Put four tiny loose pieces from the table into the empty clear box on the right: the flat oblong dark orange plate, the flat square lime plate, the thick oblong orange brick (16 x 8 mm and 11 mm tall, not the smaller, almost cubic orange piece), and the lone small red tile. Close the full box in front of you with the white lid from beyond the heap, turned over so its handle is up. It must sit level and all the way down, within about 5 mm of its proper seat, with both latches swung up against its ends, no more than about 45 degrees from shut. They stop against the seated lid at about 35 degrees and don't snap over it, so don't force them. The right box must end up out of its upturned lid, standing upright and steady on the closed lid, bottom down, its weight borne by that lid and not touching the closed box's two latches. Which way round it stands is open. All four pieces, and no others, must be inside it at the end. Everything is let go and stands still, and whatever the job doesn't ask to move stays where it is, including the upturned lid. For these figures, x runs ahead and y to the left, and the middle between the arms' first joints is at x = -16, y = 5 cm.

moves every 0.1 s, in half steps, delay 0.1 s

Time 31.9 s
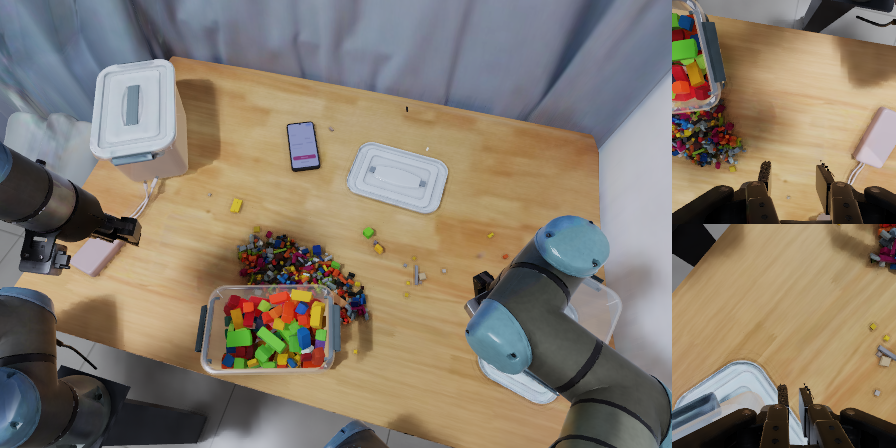C561 R567685297500600500451500587012 L412654323503598520401501511039

R354500497500438500495 L572560432486492500483
R354500497500438500495 L572560432486492502491
R356502497500438500493 L574560432484490502482
R354502497500438500500 L572560434484490502490
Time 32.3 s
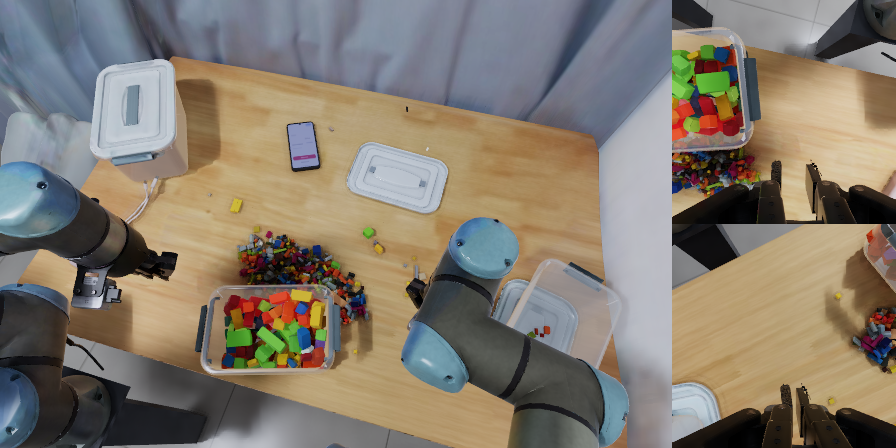C561 R545684297500600500425500566007 L424663312502599513400501507022

R356502497498438500500 L566560437486492502484
R356502497498438500500 L561560444488494502493
R361500500500440500500 L548558453490494501489
R363500498500440500500 L539556463492494501495
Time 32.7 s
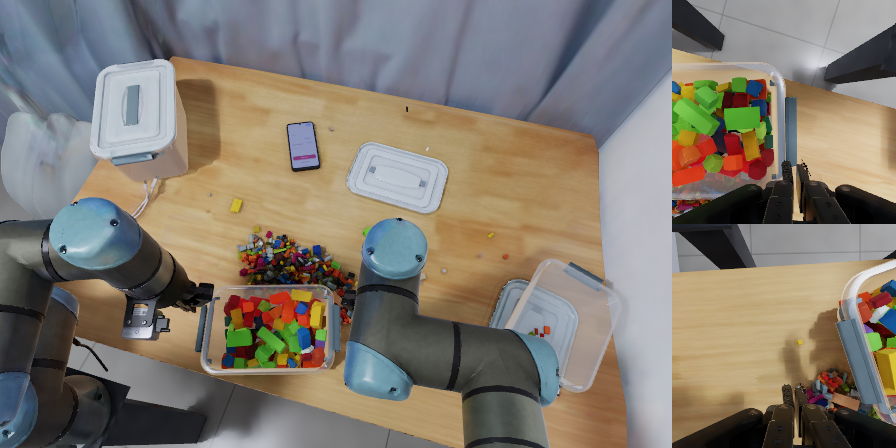C561 R515685297500600500404500528004 L437675300501600503400501501006

R391498500500452500490 L525552475494496501495
R417500499500464500495 L514550486
R460500501500482500495 L503530496
R482500500500492500500 L500514498
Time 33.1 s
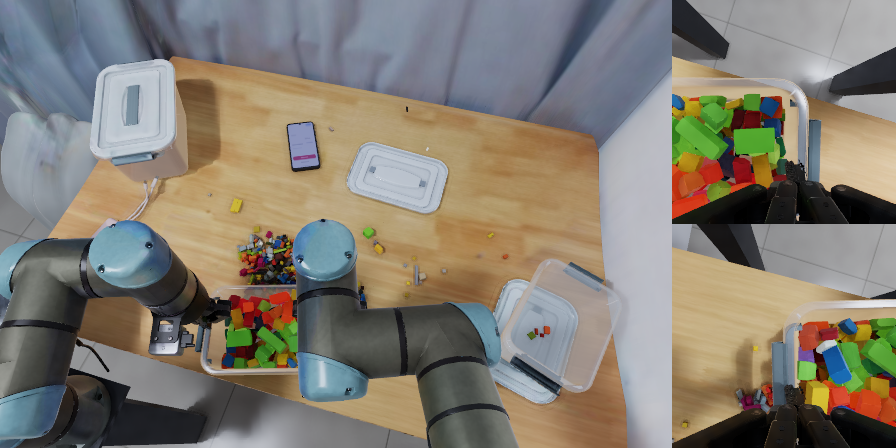C561 R498684296500600500400500502000 L442683296501600500400501498001

hold
hold
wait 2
R500514500 L500512500
R500526500 L498524500
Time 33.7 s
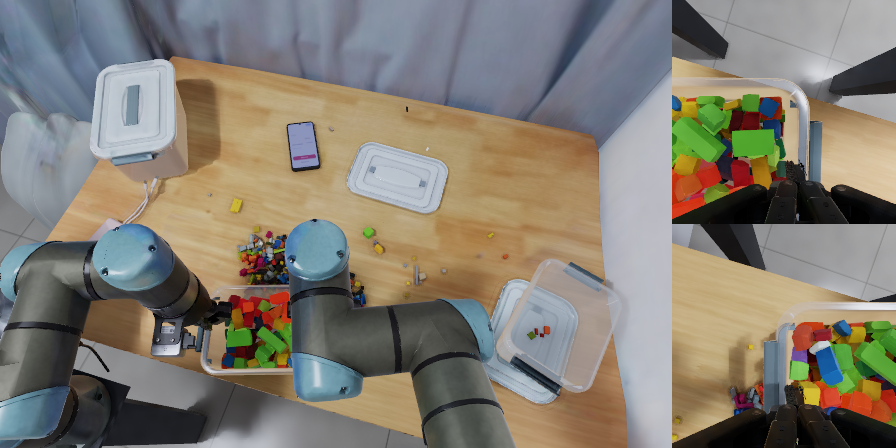C561 R496684296500600500400500498000 L442685296500600500400500498001

R504532499 L494530501
R508528499 L492528499
R514516500 L486516500
R516508502 L484508500
